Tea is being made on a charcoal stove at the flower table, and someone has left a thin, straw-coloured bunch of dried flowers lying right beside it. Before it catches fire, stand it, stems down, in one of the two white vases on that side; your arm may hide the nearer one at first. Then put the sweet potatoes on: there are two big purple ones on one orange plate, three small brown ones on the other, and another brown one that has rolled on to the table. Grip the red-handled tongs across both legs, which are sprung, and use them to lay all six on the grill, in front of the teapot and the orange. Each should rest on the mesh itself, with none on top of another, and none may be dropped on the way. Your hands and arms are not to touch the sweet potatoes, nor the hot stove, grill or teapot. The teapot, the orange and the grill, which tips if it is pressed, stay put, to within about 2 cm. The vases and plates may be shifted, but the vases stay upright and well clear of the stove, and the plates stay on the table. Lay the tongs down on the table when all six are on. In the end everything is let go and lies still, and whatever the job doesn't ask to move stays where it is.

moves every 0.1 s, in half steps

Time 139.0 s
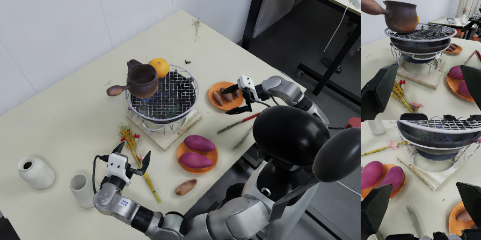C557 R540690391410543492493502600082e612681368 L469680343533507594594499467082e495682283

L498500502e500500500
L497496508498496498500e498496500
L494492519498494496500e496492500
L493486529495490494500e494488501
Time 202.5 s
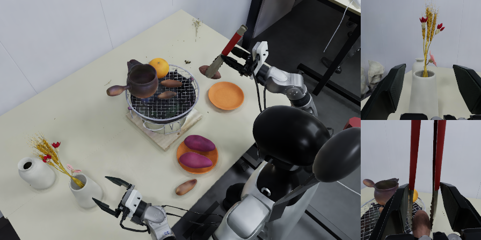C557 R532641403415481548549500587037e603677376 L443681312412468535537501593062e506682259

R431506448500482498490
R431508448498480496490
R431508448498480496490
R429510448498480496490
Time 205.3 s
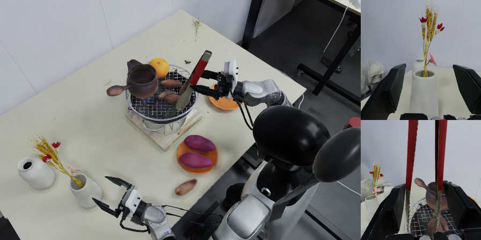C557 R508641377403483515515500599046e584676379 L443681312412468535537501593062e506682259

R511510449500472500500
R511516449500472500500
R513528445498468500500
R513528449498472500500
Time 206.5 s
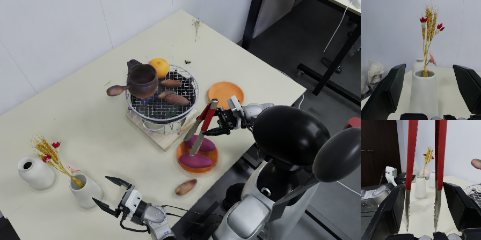C557 R514664349408484465465501594046e596692368 L443681312412468535537501593062e506682259

R509546465502482500500
R509556461500480500500
R510568457498478498500
R509548463500482500500
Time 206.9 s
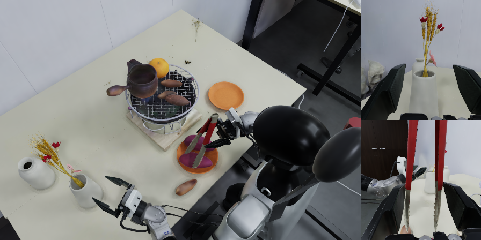C557 R516673344412485455455500589046e599695363 L443681312412468535537501593062e506682259

R509540467500484500500
R507536471500484500500
R508536473498486500500
R506530475498488500500
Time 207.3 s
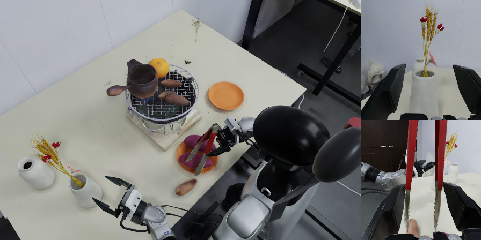C557 R517679340416485448448499585046e600697360 L443681312412468535537501593062e506682259

R506524477498490498500
R504520482498492498500
R507518483496492498500
R505516484496494500500
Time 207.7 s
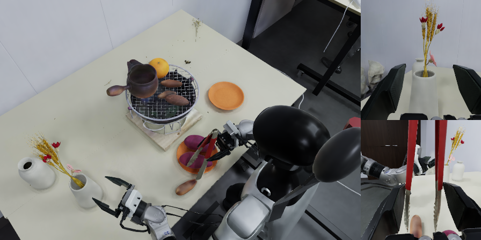C557 R517683338417486445445499583046e601697359 L443681312412468535537501593062e506682259

R505514484496494500500
R505514484496494500500
R505510488496494498500
R505504489
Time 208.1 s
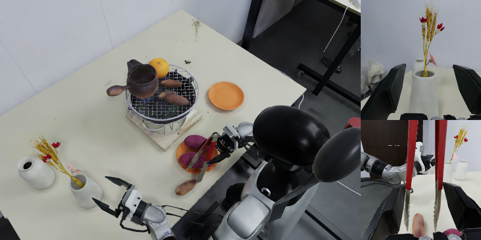C557 R517685336419486443443499582046e601698358 L443681312412468535537501593062e506682259

R503500492
R503500492
R503500492
R503500492
R503500494
R501498494
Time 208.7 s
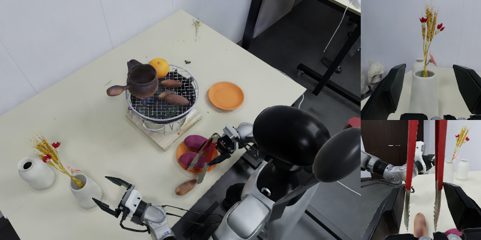C557 R518685336419486443442500582046e601698358 L443681312412468535537501593062e506682259

R502498496
hold
hold
hold
